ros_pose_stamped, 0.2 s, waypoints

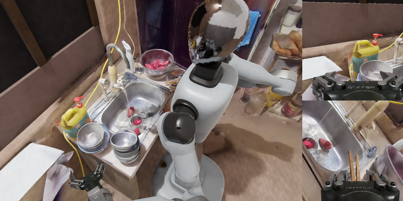R 254 -296 94, 86 22 -46, 50 -56 66, 42. L 300 457 242, 88 -38 -28, -40 -92 -1, 102. Camera -116 578 1039, 33 -54 -77, -86 -51 -1
right_pose: {position: {x: 0.2539, y: -0.2959, z: 0.0944}, orientation: {x: 0.730, y: 0.444, z: 0.498, w: 0.150}}
right_gripper: {position: 0.0424}
left_pose: {position: {x: 0.3004, y: 0.4575, z: 0.2422}, orientation: {x: 0.783, y: -0.166, z: 0.587, w: 0.118}}
left_gripper: {position: 0.1018}

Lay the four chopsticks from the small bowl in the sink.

right_pose: {position: {x: 0.2611, y: -0.2929, z: 0.0865}, orientation: {x: 0.716, y: 0.440, z: 0.508, w: 0.187}}
right_gripper: {position: 0.0410}
